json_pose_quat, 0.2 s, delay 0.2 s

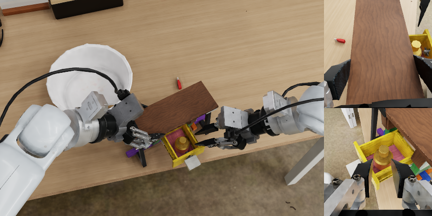R 509 -93 135, 22 74 -63, 96 -26 2, 26. L 574 -1 145, 19 -74 -64, -97 -25 0, 82. Camera 181 80 1010, 44 -11 -89, -24 -97 0
{"right": {"position": [0.509, -0.093, 0.135], "rotation": [0.253, -0.715, -0.551, -0.347], "gripper": 0.026}, "left": {"position": [0.574, -0.001, 0.145], "rotation": [0.260, 0.718, -0.554, 0.333], "gripper": 0.082}}

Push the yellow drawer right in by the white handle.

{"right": {"position": [0.508, -0.104, 0.150], "rotation": [0.249, -0.714, -0.553, -0.351], "gripper": 0.027}, "left": {"gripper": 0.041}}
